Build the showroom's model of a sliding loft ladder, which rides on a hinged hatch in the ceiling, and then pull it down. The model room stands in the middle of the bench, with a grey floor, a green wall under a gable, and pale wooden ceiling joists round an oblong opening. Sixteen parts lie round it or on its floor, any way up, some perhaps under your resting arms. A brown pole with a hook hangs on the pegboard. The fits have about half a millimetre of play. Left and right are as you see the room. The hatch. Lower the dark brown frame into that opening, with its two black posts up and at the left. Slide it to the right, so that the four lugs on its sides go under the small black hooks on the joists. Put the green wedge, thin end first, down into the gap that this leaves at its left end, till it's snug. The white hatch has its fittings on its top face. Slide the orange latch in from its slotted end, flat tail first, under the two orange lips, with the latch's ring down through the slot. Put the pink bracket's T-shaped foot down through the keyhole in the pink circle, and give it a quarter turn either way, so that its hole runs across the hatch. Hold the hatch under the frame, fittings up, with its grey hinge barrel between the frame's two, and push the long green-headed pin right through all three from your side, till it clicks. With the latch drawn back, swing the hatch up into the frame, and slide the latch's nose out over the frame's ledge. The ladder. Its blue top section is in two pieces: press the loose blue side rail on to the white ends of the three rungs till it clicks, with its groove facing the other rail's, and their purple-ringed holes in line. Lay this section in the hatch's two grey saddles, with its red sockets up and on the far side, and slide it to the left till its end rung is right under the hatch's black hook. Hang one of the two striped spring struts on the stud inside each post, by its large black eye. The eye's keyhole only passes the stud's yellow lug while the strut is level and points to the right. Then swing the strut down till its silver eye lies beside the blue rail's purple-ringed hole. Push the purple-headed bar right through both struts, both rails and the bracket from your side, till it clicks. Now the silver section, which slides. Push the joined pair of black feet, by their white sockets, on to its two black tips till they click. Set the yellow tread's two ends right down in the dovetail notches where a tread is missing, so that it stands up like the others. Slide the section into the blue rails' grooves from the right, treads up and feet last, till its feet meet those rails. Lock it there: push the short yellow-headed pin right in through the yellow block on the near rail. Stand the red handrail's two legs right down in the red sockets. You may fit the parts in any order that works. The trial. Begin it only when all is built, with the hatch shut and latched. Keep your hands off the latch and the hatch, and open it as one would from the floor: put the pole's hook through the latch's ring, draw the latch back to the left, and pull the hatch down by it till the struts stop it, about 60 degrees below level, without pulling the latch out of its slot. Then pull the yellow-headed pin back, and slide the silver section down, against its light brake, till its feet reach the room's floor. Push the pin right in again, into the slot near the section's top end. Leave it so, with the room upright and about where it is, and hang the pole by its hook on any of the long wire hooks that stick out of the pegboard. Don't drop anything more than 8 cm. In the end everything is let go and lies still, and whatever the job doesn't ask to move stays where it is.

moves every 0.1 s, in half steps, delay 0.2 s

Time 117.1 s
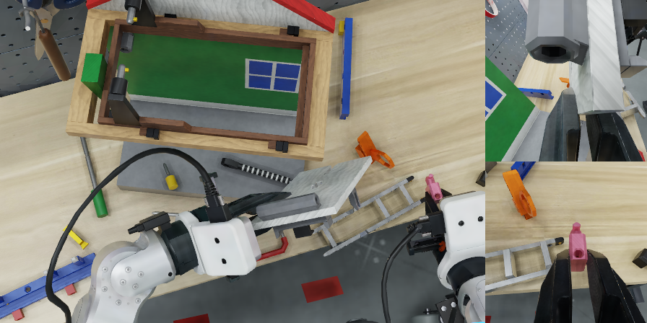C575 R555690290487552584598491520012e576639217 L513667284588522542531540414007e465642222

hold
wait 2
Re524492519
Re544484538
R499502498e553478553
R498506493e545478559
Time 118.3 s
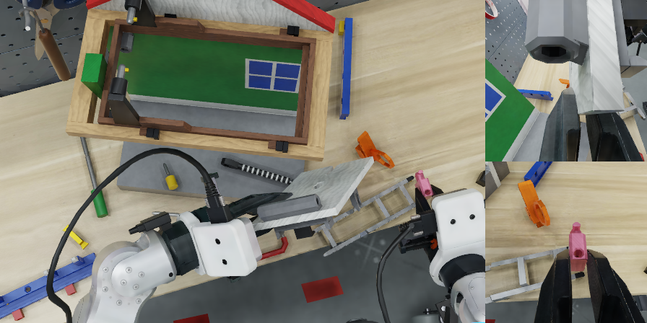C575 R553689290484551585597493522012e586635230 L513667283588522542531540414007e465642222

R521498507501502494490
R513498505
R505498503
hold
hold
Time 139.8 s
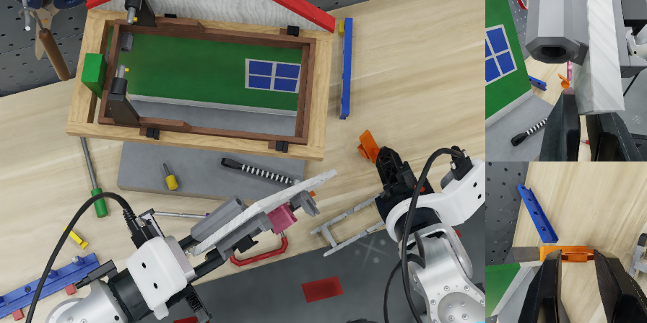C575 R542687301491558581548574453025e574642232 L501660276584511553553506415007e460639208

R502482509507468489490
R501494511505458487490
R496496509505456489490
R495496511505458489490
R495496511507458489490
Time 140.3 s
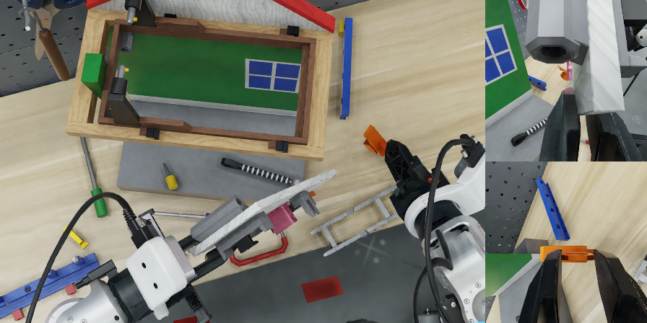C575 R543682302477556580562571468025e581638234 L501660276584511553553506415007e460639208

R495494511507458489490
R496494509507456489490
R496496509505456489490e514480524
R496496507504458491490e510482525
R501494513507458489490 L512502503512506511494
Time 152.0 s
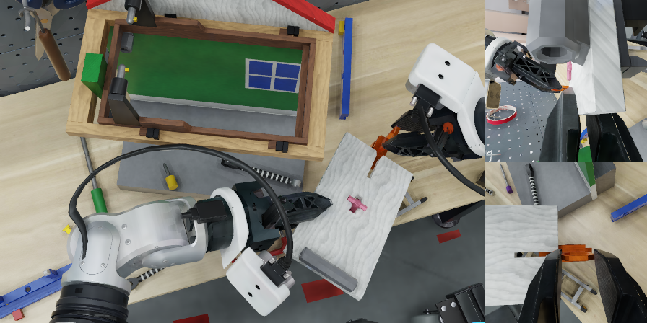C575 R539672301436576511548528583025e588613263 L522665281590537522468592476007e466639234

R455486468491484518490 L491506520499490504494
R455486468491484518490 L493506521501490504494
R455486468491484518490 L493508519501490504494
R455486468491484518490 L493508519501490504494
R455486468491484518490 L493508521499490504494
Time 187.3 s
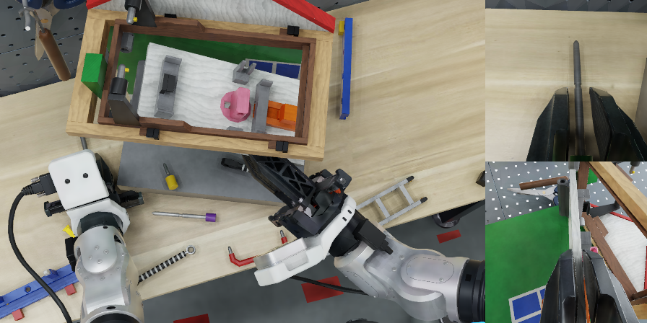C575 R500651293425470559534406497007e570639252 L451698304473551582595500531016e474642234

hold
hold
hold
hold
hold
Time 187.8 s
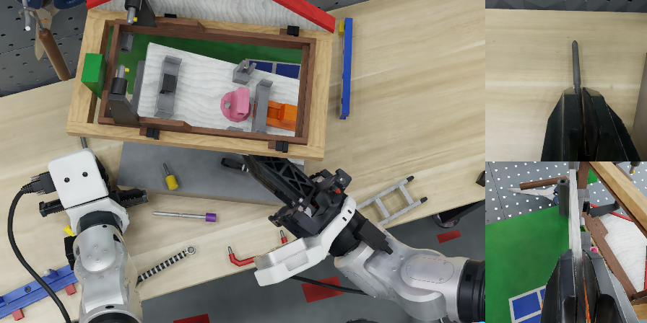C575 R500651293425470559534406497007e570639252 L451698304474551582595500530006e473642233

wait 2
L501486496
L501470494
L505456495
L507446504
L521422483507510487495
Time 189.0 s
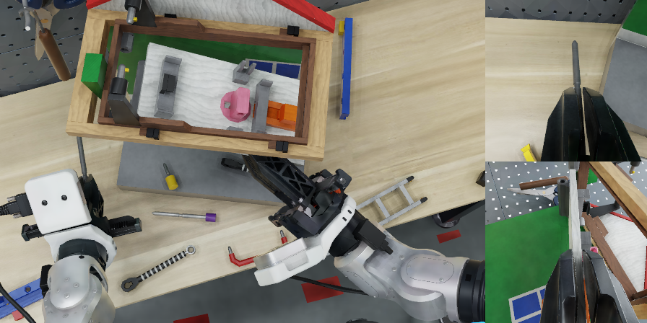C575 R500651293425470559534406497007e570639252 L456680293489556582597488521006e466643211

L537366445507524465495
L534368440509526463495
L531372434515526465495
L532372430520526464495
L522410462517516475495
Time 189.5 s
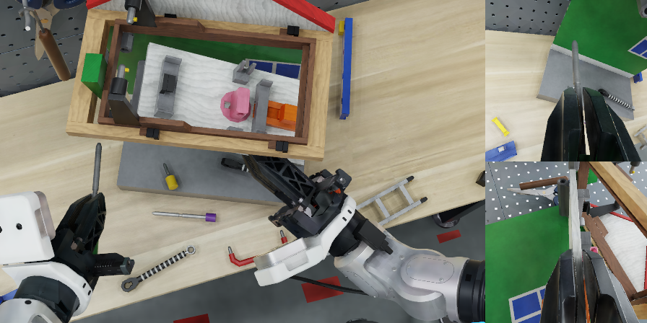C575 R500651293425470559534406497007e570639252 L466651279524552582591459500006e458635201

L509448498511506488495
L498478516505500495495
L492494516
L492498516
L492498516
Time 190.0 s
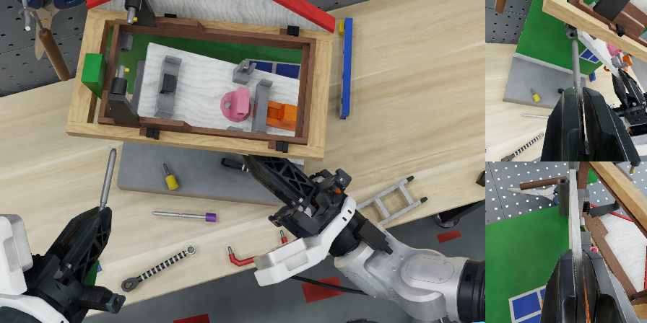C575 R500651293425470559534406497007e570639252 L470640276536544582586450489006e455632198

L491496512
L490496508e504506507
L489496503e505506503
L489496501
L487496501502494500495
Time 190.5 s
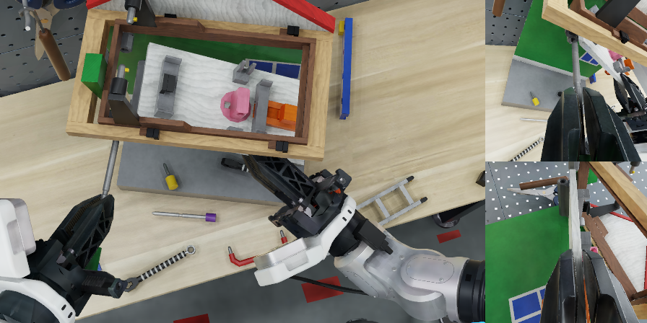C575 R500651293425470559534406497007e570639252 L470640279537544582586450488006e454632201

L487496501502494499495
L489496501
L493496502
L496498501
hold
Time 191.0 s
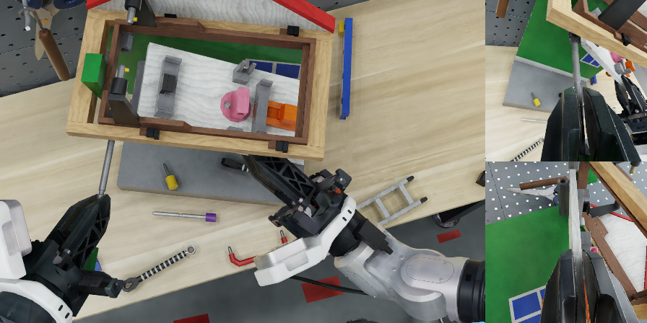C575 R500651293425470559534406497007e570639252 L469640279535543583586450490006e455632201

hold
hold
hold
R500498500506500500494 L502500500
R501496502513500499494 L504500501502498500495
R501494502519500499494
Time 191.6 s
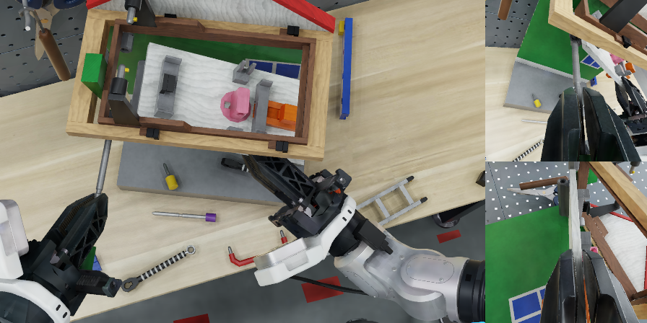C575 R500650293425470559534406496007e570639252 L469640279535543583586450490006e455633201

R500494502519500497494
R498488500513498497494
R498482500506498500494
R498484500
R496488501
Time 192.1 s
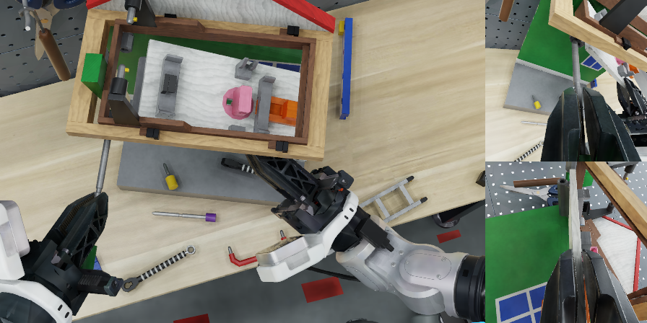C575 R500649293424466556533406487007e569638253 L469640279534542584586450491006e455633201

R498494501
R499494506
R498494508
R499490506496500501494
R499488504489500501494
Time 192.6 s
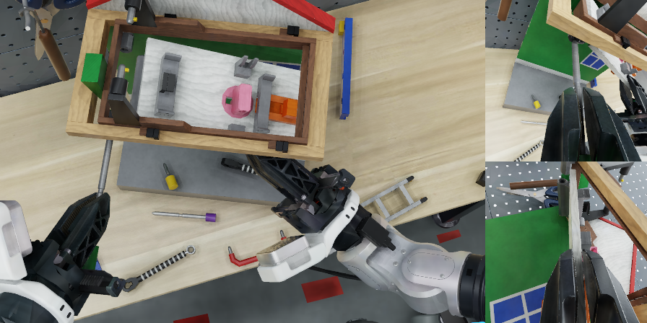C575 R500648293424465555534407487007e570638253 L469640279534542584586450490006e455633201

R500482500485502502494
R499484498483502502494
R500488498489502503494
R500490500
hold
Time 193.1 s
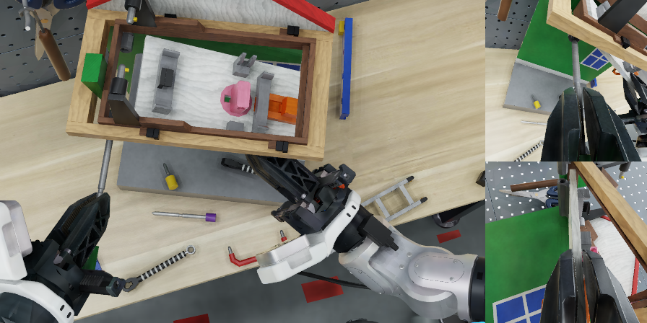C575 R500646293424470558534406495007e572637253 L469640279534542584586450490006e455633201

hold
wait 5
R496500501
R492498500
R489500501
R487500503
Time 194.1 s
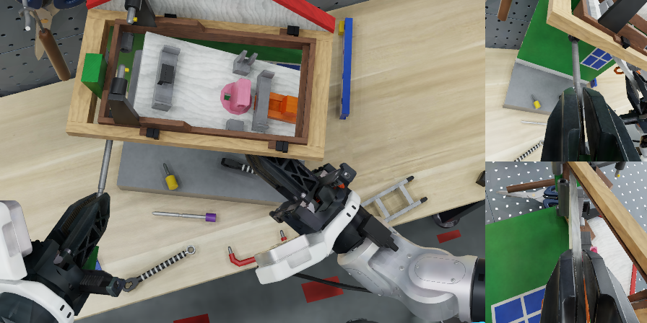C575 R499645293425470559535406496007e572637253 L469640279534542584586450490006e455633201

R491500502
R495500503
hold
hold
hold
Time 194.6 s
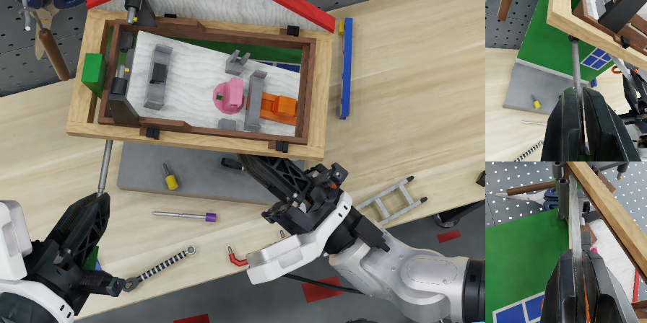C575 R498645293425470559535407497007e571638253 L469640279534542584586450490006e455633201

hold
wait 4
R496500501
R489500501
R485500500
R490500499
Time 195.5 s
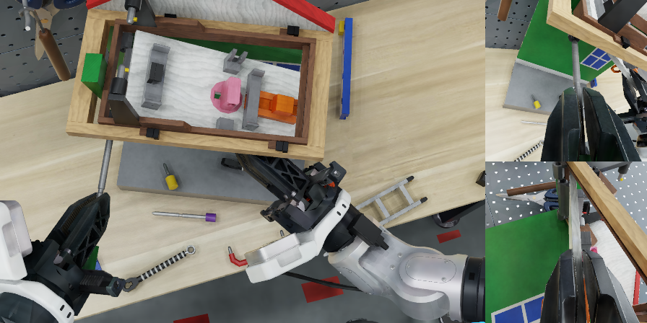C575 R497645293425470558535406496007e570638253 L469640279534542584586450490006e455633201

R496500499
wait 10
R498502500
hold
hold
hold
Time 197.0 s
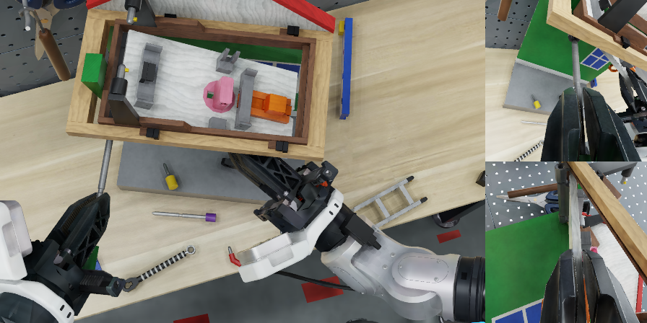C575 R496645293425470559534406496007e569638254 L469640279534542584586450490006e455633201

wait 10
R500500500500500498494
hold
hold
hold
hold
hold
hold
hold
L500500502
L500500506501500502495
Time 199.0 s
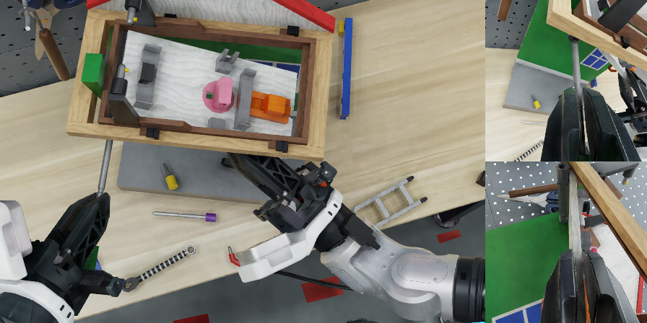C575 R496645293425470559534406496007e569638254 L469640279534542584586450490006e455633201

L500500506
L499500504
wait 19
L500500506
L501500513
L500502516
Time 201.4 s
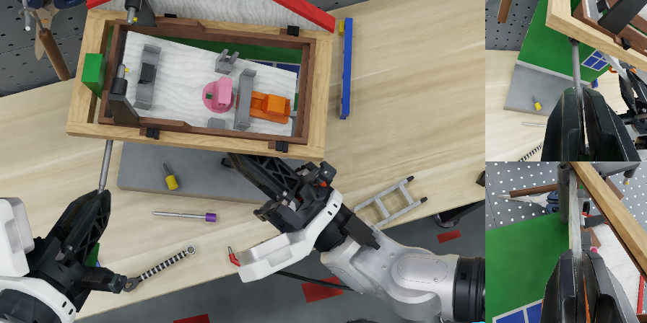C575 R495645293425471559534406496007e569638254 L469640280533542584587451490006e455633202

L500502516
L500502515
L500502515
L502502517
L502502517
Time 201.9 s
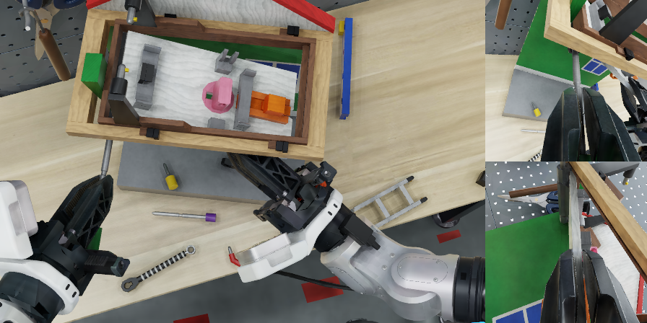C575 R495645293425470559534406496007e569638254 L470640283533542585587451490006e455634205

L499502510
L499502510
L501502513
L500502515
L500502516
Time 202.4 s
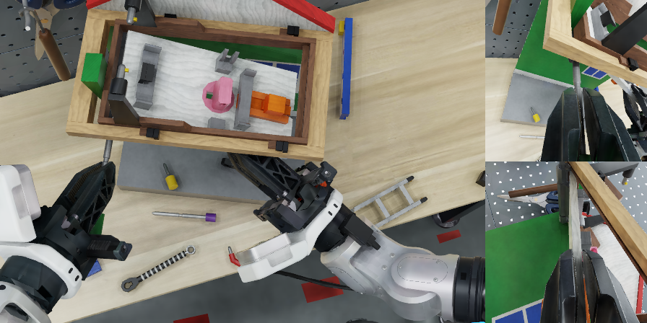C575 R496645293425470559534406496007e569638254 L470640287533542585587451490006e454634208

L499502510
L499502504
hold
hold
hold
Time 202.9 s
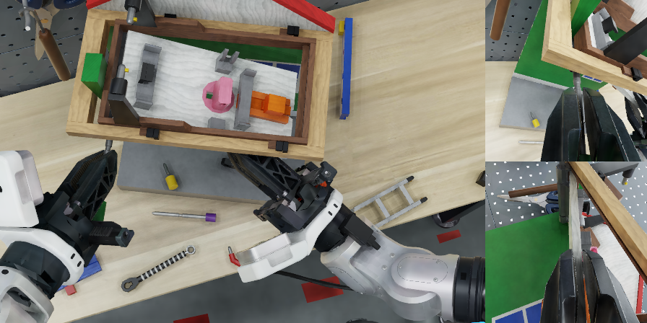C575 R495645293425470559534406496007e569638254 L470640288533542584587451490006e454634210

hold
hold
L500500500500500500514
L500500500500500500509
L500500500500500500505
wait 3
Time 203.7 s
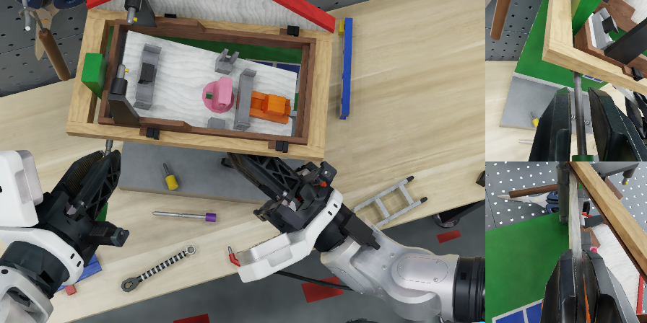C575 R495645293425470559534406496007e569638254 L470640288533542584587451490014e454634210

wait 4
L494494484
L487486470
L486476459
L486472457
L486470457
L484470457
L483480463510500486500
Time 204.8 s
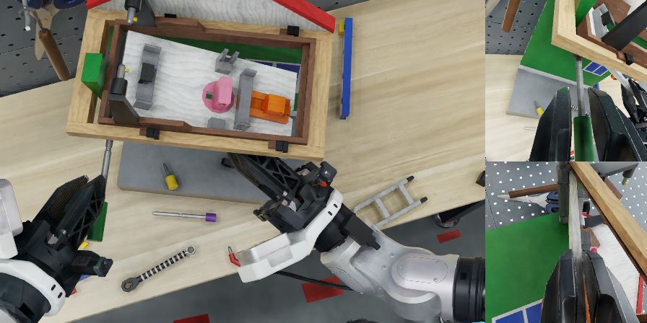C575 R495645293425470559534406496007e569638254 L467637280533543584587451491014e454632203

L481490468516500471500
L474500473520496464500
L469508469518494463500
L476510473518494463492
L482508481518494463492
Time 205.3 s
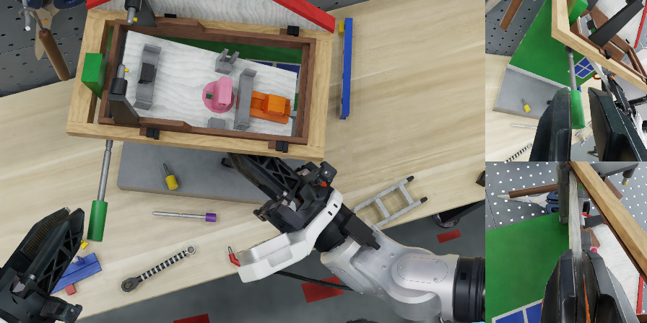C575 R495645293425470559534406496007e569638254 L464635273540526588575435485014e458633196

L490508481514498460492
L494510476513500458500
L501512473511500457500
L503512474511498457500
L508512477511498457500
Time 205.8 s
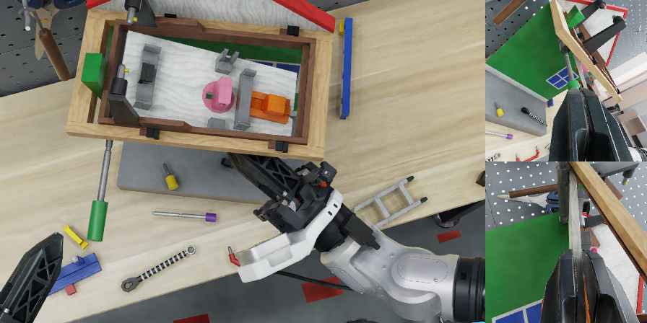C575 R495645293425470559534406496007e569638254 L461636269543503590552418478000e465637193

L509512482511498455500
L514512487511500457500
L515512489508500461500
L514508493507500471500
L516504496507500473500
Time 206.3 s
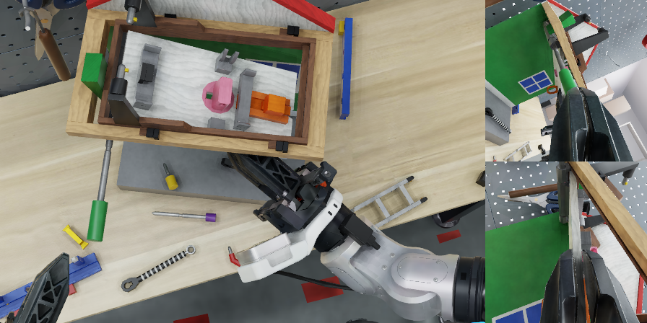C575 R495645293425470559534406496007e569638254 L463639266539483591525408471000e471639192

L517504498507502473500
L519504499507502471500
L517504498506502477500
L511502497503502486500
L507500496502502492500
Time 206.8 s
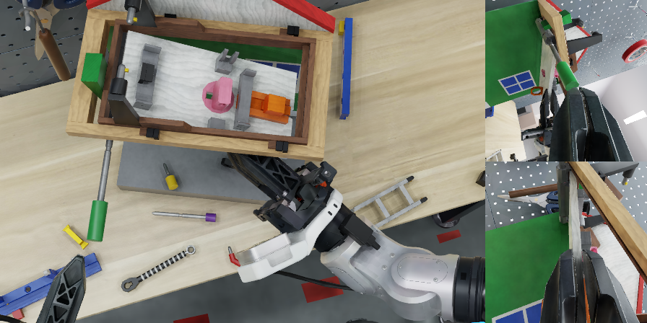C575 R495645293425470559534406496007e569638254 L466640266534472590509406467000e474641193

L505498497
L505498497
L505500497
L505500497
hold
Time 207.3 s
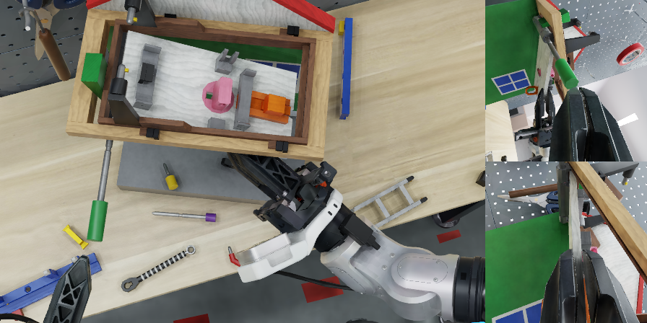C575 R495645293425470559534406496007e569638254 L466640266534470589506406466000e475641193

hold
hold
hold
L504500507
L509502513
L507502512
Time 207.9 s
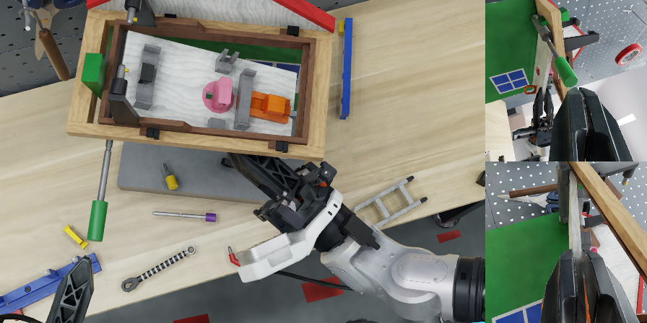C575 R495645293425470559534406496007e569638254 L467640265534470589505406466000e476641193

L502502507
L502502509
L503502513
L502502517
L501502519
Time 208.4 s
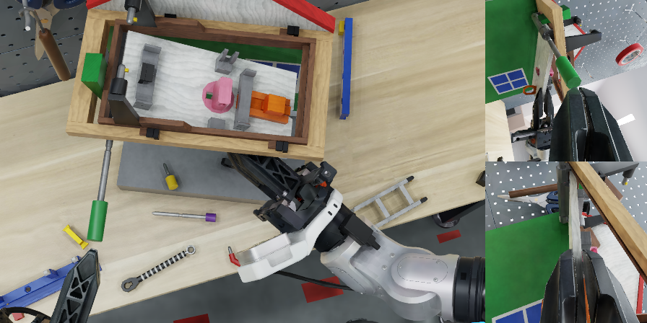C575 R495645293425470559534406496007e569638254 L468640268534469589505406466000e476642194

L499502520
L498502522
L498504516
L498504516
L500504516
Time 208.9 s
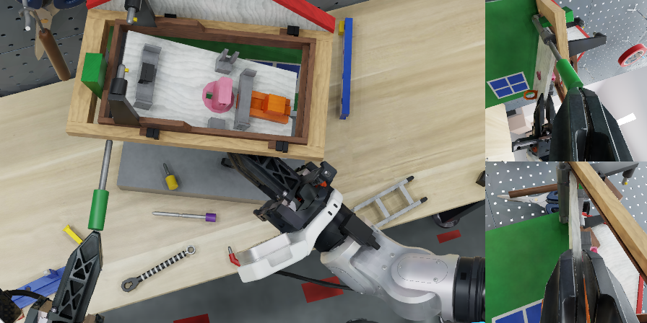C575 R495645293425470559534406496007e569638254 L468639271534469589505406466000e476643197

L499502518
L499502518
L499502518
L500502516
L499502512
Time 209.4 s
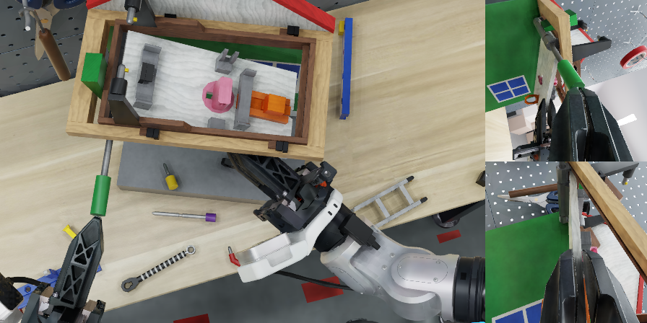C575 R495645293425470559534406496007e569638254 L469639275534470589505406466000e475644199

L498502508
L499502504
L499502504
L499502504
L499502504
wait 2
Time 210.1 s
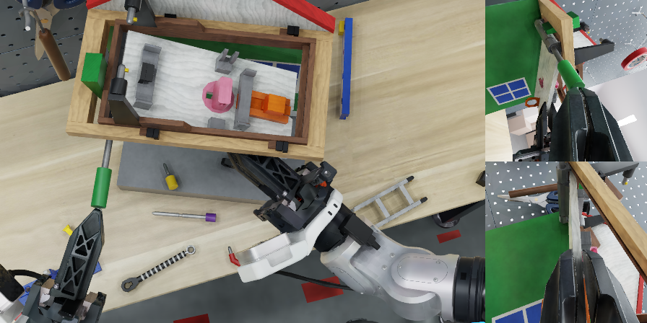C575 R495645293425470559534406496007e569638254 L469640276534470589505406466000e475644201

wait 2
L500500508
L502500515
L501500513
L501500511
L503500513
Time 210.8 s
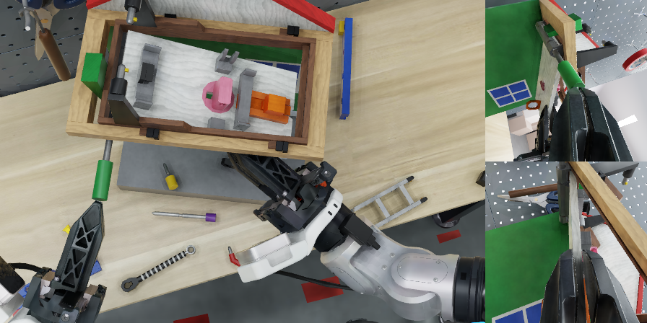C575 R495645293425470559534406496007e569638254 L469639278534470589505406466000e475645202

L503500513
L503500513
L502500515
L502500515
L504502509
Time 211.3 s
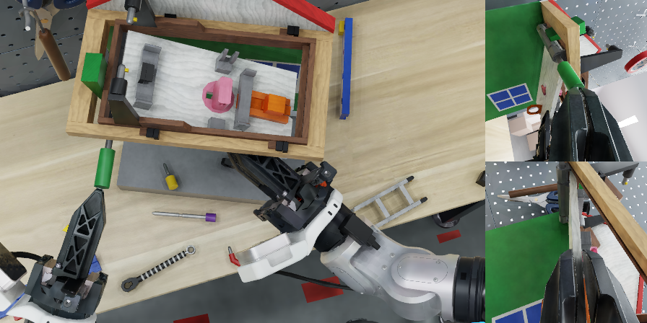C575 R495645293425470559534406496007e569638254 L469639281534470589505406466000e475645204

L503502503
hold
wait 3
L502500507
L502500515
L503500519
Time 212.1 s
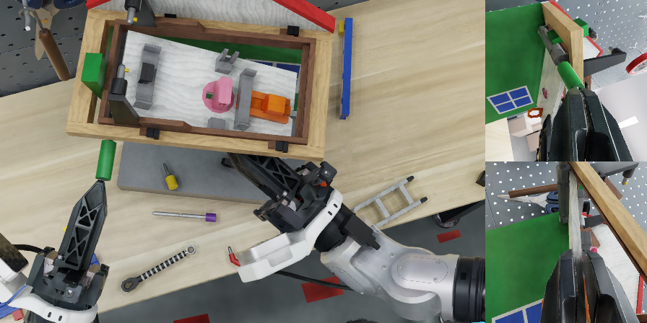C575 R495645293425470559534406496007e569638254 L469639282534470589505406466000e475645206

L503502521
L501502513
L500502506
L498502493
L494504482
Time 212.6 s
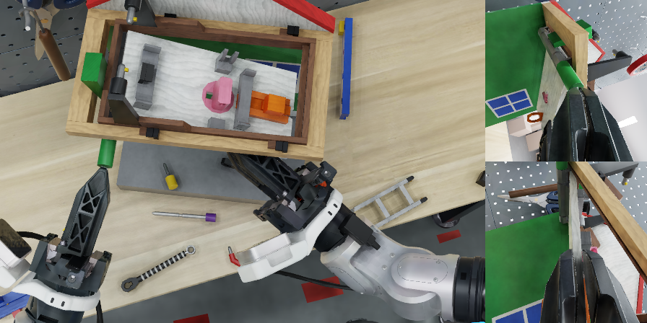C575 R495645293425470559534406496007e569638254 L469639285534469589505406466000e475646207

L494504476
L496496483
L493496486
L494496484
L492500482
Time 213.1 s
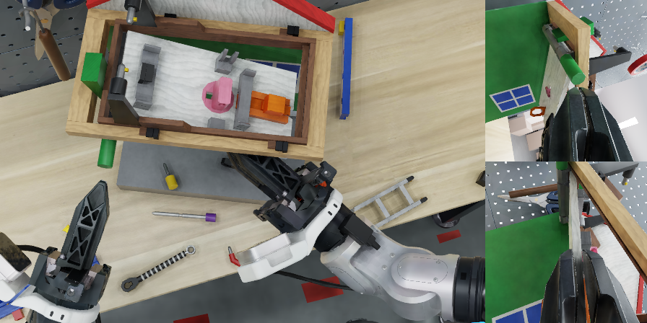C575 R495645293425470559534406496007e569638254 L469641282534470589504406467000e475645205

L492500482
L492500483
L491500485
L492498490
L493498494
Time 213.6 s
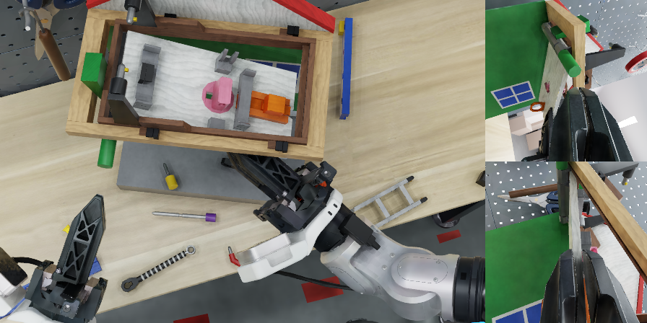C575 R495645293425470559534406496007e569638254 L468641279534470589505406467000e474645203

L495498497
L495498497
L495498497
L495498497
L497500497
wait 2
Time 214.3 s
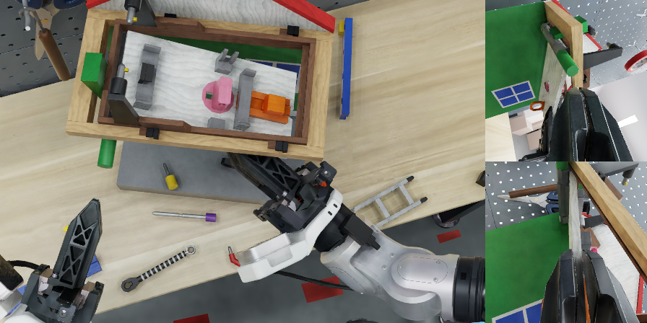C575 R495645293425470559534406496007e569638254 L468641278534470589505406466000e474644203

hold
hold
L523510516506502500500
L546520530515504498500
L560526538519506497500
L560528548519504499500
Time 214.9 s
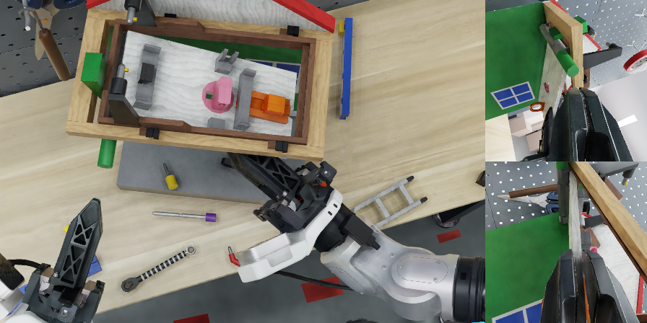C575 R495645293425470559534406496007e569638254 L470642280534466587504408462000e475645205

L555526559520504501500
L552526565520504503500
L539522541510504502500
L537514534508502502500
L539504535508502500500
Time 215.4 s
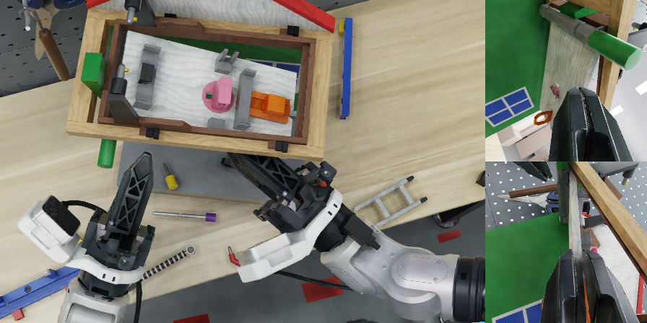C575 R495645293425470559534406496007e569638254 L479646291535454581504414449000e478647216

L540500539510504501500
L535502532508504500500
L532500527506504501500
L529500522506504501500
L523498514
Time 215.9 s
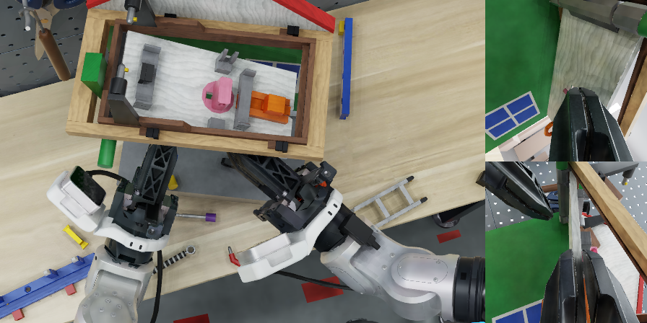C575 R495645293425470559534406496007e569638254 L484647298535449578504417444000e479646225

L519492507
L518482503
L517474504
L515470506
L513476505
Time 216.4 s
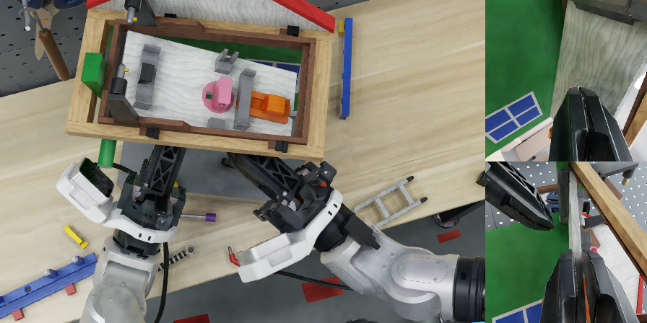C575 R495645293425470559534406496007e569638254 L486647299536449578505418443000e480646226

L514484503
L514488503
L514490503
L514492503
L514492503
